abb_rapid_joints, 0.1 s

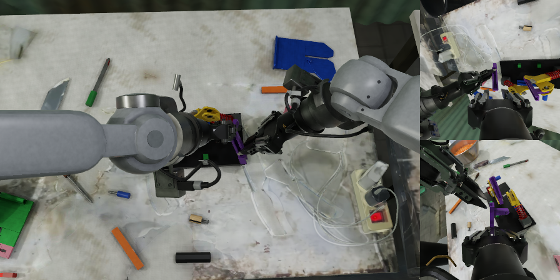R joints 37 35 -91 99 73 -31 -40, 420 -88 126, -7 61 -79, 90 -30 -31, 9. L joints 120 61 -83 -120 11 1 31, 437 -55 205, 35 -44 -83, 17 90 -41, 33. Camera 119 -7 996, 35 -2 -94, -5 -100 0
T_ROB_R: MoveAbsJ [37.4,34.5,-90.7,99.3,73.1,-30.7,-39.9], vmax, fine, tool0;
T_ROB_R: g_MoveTo 9.4;
T_ROB_L: MoveAbsJ [120.3,60.5,-83.2,-119.5,11.3,1.4,30.6], vmax, fine, tool0;
T_ROB_L: g_MoveTo 32.9;

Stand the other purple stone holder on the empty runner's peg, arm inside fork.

T_ROB_R: g_MoveTo 0.0;
T_ROB_L: MoveAbsJ [122.8,62.8,-82.8,-117.3,12.1,2.5,29.8], vmax, fine, tool0;
T_ROB_L: g_MoveTo 33.7;
